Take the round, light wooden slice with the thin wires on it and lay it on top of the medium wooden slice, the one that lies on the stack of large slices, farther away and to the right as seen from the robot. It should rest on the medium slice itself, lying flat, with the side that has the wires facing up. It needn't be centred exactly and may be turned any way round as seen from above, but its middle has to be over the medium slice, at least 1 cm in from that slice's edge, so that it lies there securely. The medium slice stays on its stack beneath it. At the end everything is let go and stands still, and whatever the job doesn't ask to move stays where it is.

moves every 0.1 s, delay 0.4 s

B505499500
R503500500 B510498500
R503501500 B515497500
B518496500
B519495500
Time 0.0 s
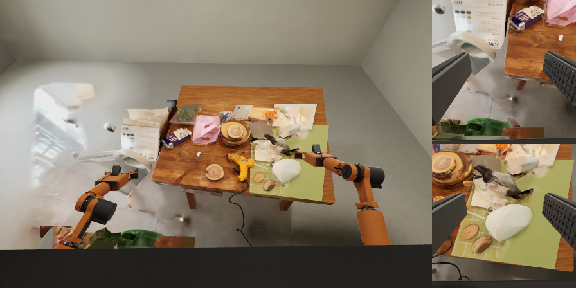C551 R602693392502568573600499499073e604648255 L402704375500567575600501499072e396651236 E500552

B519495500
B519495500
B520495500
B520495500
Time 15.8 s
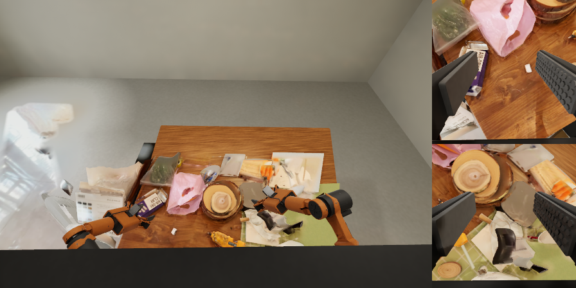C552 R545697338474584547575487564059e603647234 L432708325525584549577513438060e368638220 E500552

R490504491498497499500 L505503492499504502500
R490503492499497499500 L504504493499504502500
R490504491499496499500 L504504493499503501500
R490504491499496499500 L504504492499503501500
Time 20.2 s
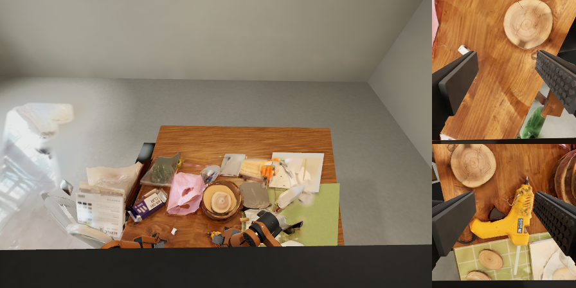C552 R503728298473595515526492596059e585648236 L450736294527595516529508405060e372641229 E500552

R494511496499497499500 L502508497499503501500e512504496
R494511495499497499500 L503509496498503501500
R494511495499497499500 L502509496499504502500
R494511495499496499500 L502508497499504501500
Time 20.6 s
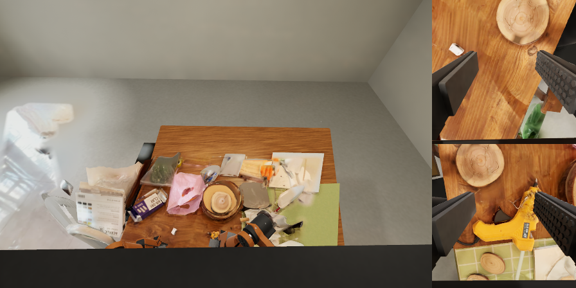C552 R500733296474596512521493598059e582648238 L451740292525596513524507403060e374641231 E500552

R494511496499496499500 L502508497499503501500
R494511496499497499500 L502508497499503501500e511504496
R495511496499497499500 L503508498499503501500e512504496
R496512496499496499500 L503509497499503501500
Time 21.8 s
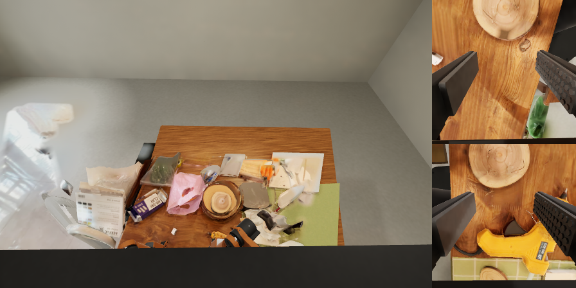C552 R494747290477597504506497600059e575646244 L453751288522598505510503401060e382644233 E500552

R499505499 L501504499499501501500
R499503499 L500503499
R499503499500499499500 L500502500500501500500
R499504499 L500503500
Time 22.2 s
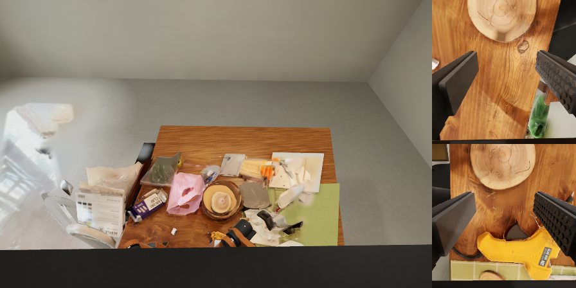C552 R493750289478598503503498600059e573646246 L454753287521598503507502400060e385645233 E500552

R498504500500499500500 L501503500500501500500e506501497
R499504499 L501502499e507502497
R499503499499499500500 L501502499500501500500
R499503499e500499508 L500503500
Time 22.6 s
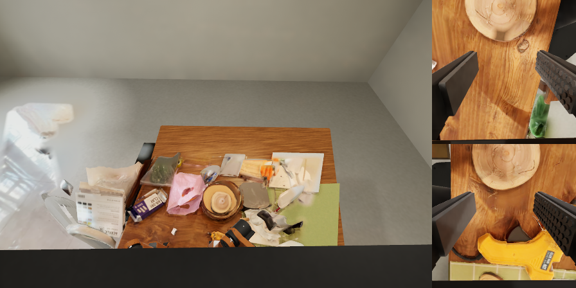C552 R493752288479598502502499600059e572645247 L454754287520598502506501400060e386645234 E500552

R499503500500499500500e500499508 L500503500499501501500
R500504500 L501502500
R499504500500499499500 L501502500500501500500
R499504500 L500503499
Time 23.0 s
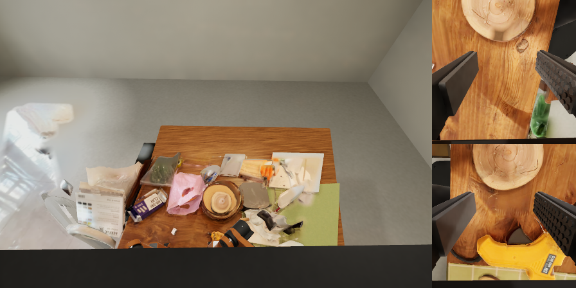C552 R492754288479598501500499600059e571645248 L454755286520598502504501400060e387646233 E500552

R499503500500499500500 L501503499500501500500
R500503499
hold
hold
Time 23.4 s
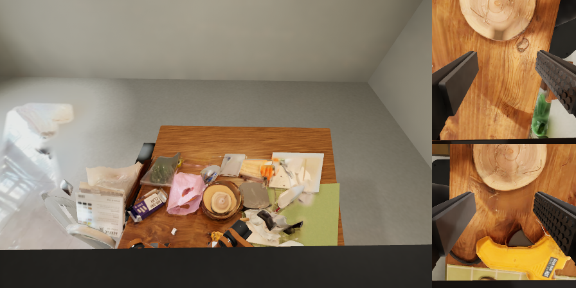C552 R492756288480598500499499600059e571644250 L454757286519598501503500400060e388646234 E500552

hold
hold
R500501501 L500502501
R500503501 L500503501
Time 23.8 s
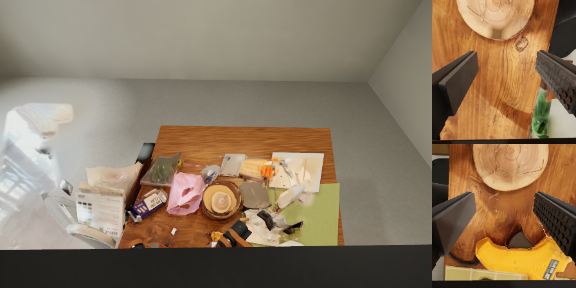C552 R492756288480598500498499600059e570644251 L454757286519598501503500400060e388646234 E500552

R500504501 L501503501
R500504501 L501504501
R500502501 L501503501
R500502501 L501502501
R500503501 L501503501
R500504501 L500504501
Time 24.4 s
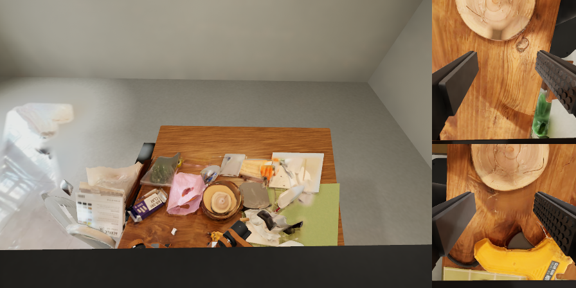C552 R492758288480598500498499600059e569644251 L454759286519598501502500400060e388646235 E500552

R500504501 L501503501
R499502501 L501502501
R499502501 L501503501
R500504501 L500503501
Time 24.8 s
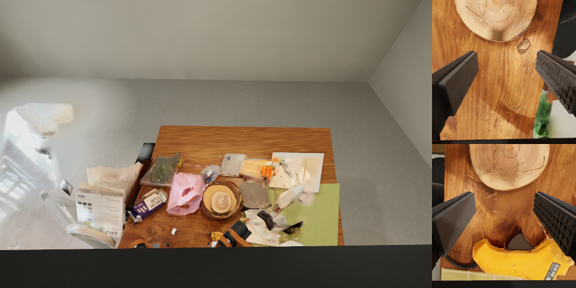C552 R492759288480598500498499600059e569644252 L455760286519598501502500400060e389646235 E500552

R500504501 L501503501
R500503502 L501504501
R500502501 L500503501
R500503501 L500502501
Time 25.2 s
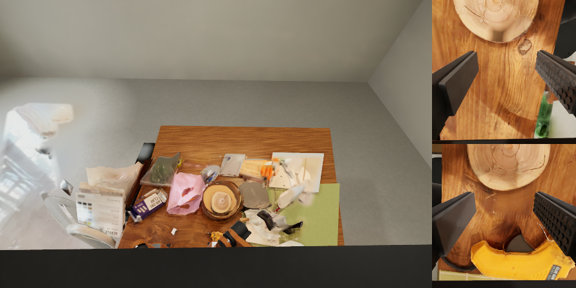C552 R492760289480598500498499600059e568643252 L455761287519598501502500400060e390646236 E500552

R500504501 L501503501
R500503502 L501504501
R500503501 L501504501
R500503501 L500502501
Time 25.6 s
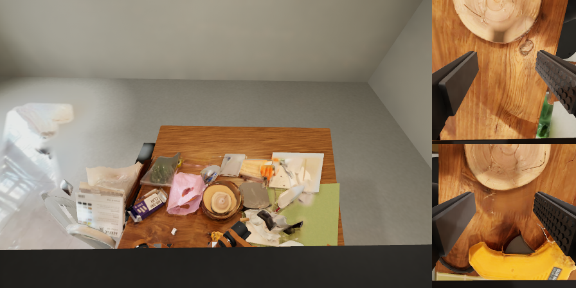C552 R492762289480598500498499600059e567643253 L455762287519598501502500400060e391646237 E500552

R500503501 L500502501
R500503501 L501504501
R500504501 L501504501
R500504501 L501503501
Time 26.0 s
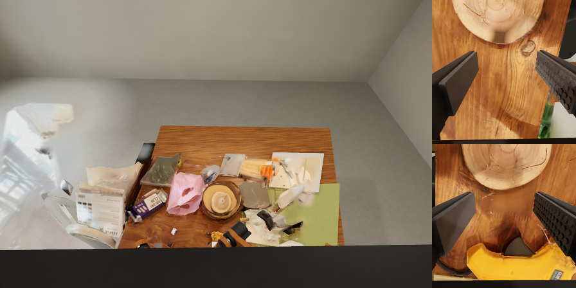C552 R492763289480598500498499600059e566642254 L456764287519598501502500400060e392647237 E500552

R500502501 L501502501
R500502501 L501502501
R500503501 L500503501
R500504501 L500504501
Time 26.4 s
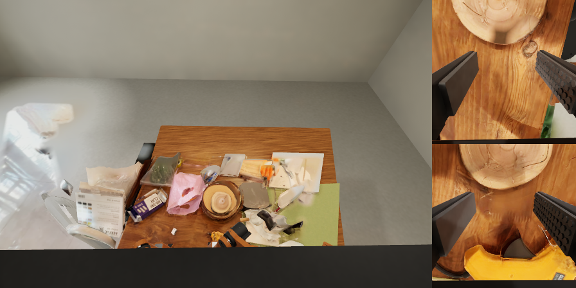C552 R492765290480598500498499600059e565642254 L456765288519598501502500400060e393647238 E500552

R499504501 L501504501
R499502501 L500503501
R500502501 L500503501
R500504500 L501503500
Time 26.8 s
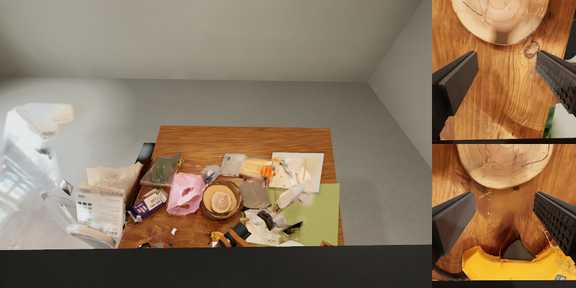C552 R492766290480598500498499600059e564642255 L456767288519598501502500400060e394647239 E500552

R500504500 L501503500
R500503501 L500504501
R500502501 L500503501
R499502501 L500502501
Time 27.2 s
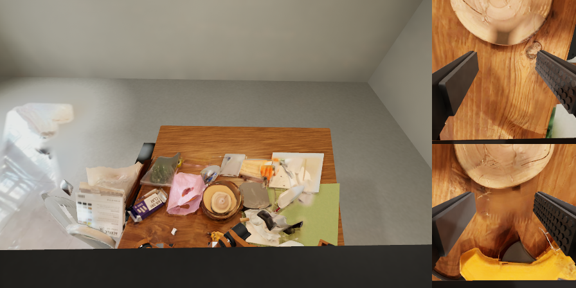C552 R492767290480598500498499600059e563641255 L456768288519598501502500400060e394647239 E500552

R500504500 L500503500
R500504501 L500504500
R500504501 L500504500
R499502500 L500503500
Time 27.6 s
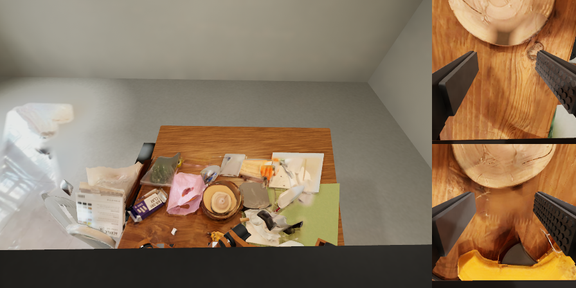C552 R492769290480598500498499600059e561640256 L457769289519598501502500400060e395647240 E500552

R499502500 L500503501
R500503500 L500503501
R500503501 L500503500
R500504501 L500504500
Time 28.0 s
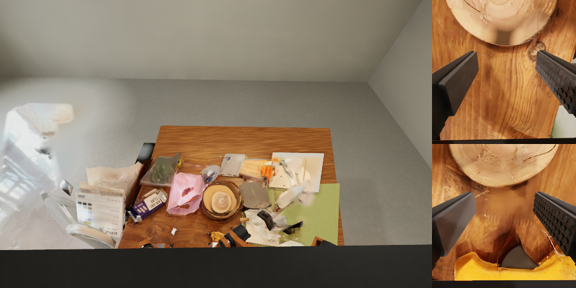C552 R492770290480598500497499600059e559639257 L457771289519598501502500400060e396647240 E500552

R499503501 L500503500
R499502500 L500502501
R500503500 L500503501
R500503500 L500503500
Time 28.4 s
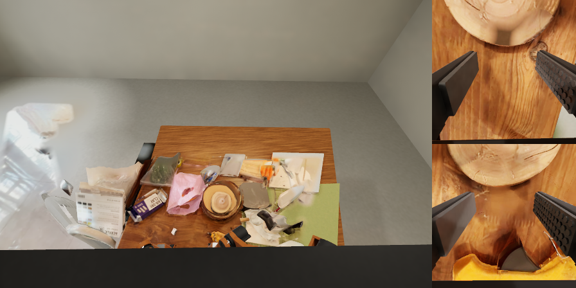C552 R493772290480598500497499600059e557638258 L457772289519598501502500400060e397647241 E500552

R499503501 L500503500
R499503501e487492507 L500504500
R500503500 L500504500
R500503500 L500503500
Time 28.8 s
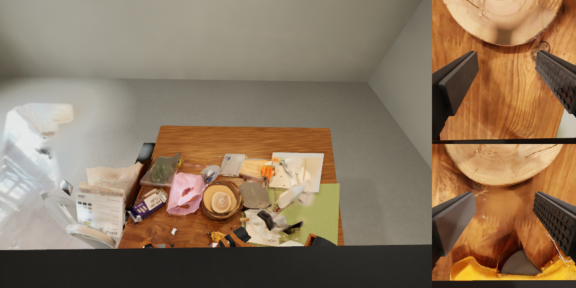C552 R493773291480598500497499600059e555637259 L457774289519598501502500400060e398647241 E500552

R500503500 L500503501
R499503501e492498504 L500503500
R500504500 L500503500
R500505500 L499505500
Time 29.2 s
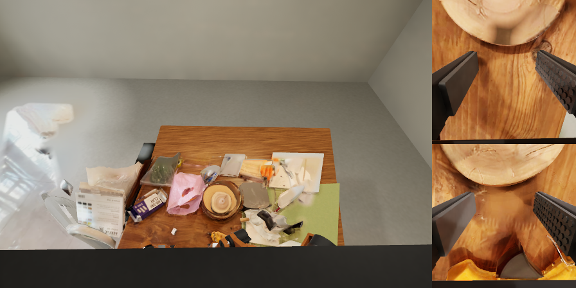C552 R493774291480598500497499600059e551634260 L457775289519598501502500400060e398647242 E500552

R500504500 L500505500
R500504500 L500505500
R500500500 L500500500
R500500500 L500500500
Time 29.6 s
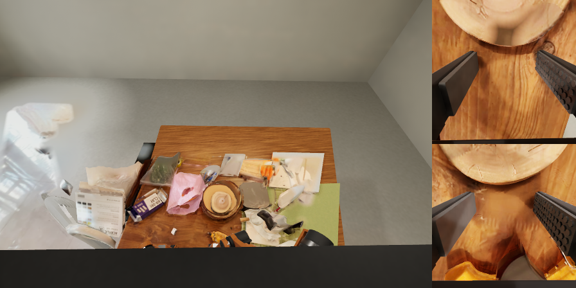C552 R495779292480598500497499600059e551636263 L459779291519598501502500400060e401651244 E500552

hold
hold
hold
Re489490507
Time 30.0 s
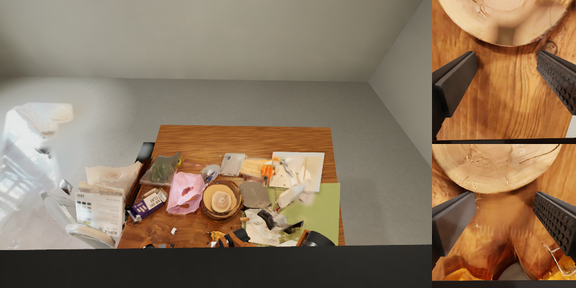C552 R493777293479598501498499600059e552637263 L459779291520598501502500400062e401651244 E500552

Re489490507
R494498499e491494503
Re493497498
Re493498497
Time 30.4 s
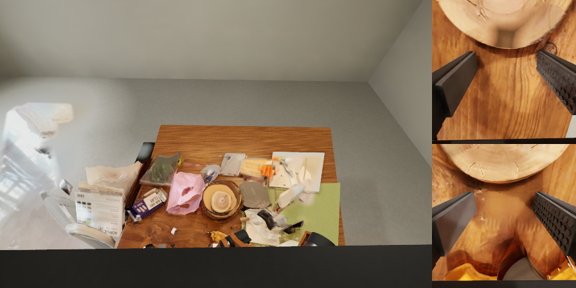C552 R495778292480598500498499600059e552637263 L459779291520598501502500400062e401651244 E500552

Re493498497
Re492498497
R499500498 L500500500
R498498499 L502499500
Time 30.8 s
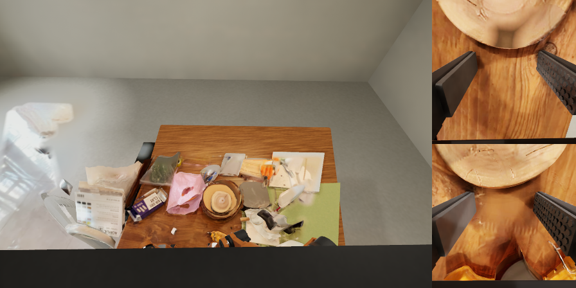C552 R494778293479598500498499600059e551635265 L459779291520598501502500400062e401651244 E500552

R496499498 L503499499
R495501496 L505500498
R496500496 L505500499
R496500498e495497502 L504500499
R497501498e494495506 L502500499
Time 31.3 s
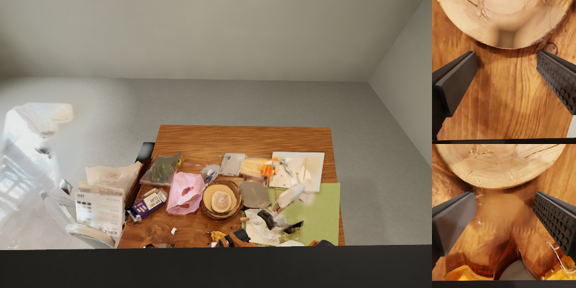C552 R494777292480598501498499600059e552636263 L460778291520598501502501400062e401651244 E500552

R496500499 L503500500
R495499501 L504500500
R496499501 L504499500
R496499500 L503499500
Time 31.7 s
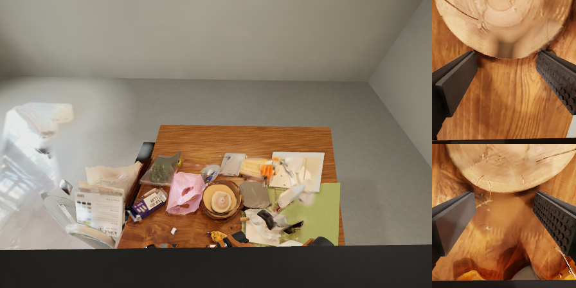C552 R493778290480598500498499600059e550634265 L461778291520598501502501400062e402651244 E500552

R495498500e501505492 L505498500
R494497499e501505491 L507497500
R497496499 L504495500
R499495500 L503494500
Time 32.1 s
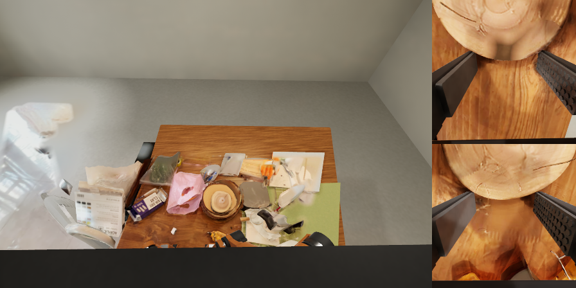C552 R491777291480598501498499600059e548633266 L462778291519598501502500400062e403651244 E500552

R499498498 L503497500
L503499500
L503500500
L503500500
